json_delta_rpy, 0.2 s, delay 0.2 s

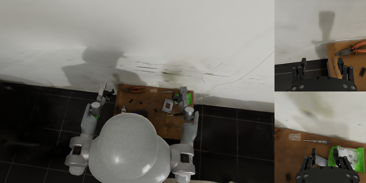R 443 -310 196, 73 15 -66, 17 -98 -3, 39. L 453 230 186, 78 -13 -61, -16 -99 0, 69. Camera 38 -24 1435, 31 2 -95, 7 -100 0

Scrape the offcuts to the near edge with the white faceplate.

{"right": {"position": {"x": -9.8, "y": 11.8, "z": -24.3}, "rotation": {"roll": -0.4, "pitch": 4.5, "yaw": -3.6}, "grip": 0.54}}
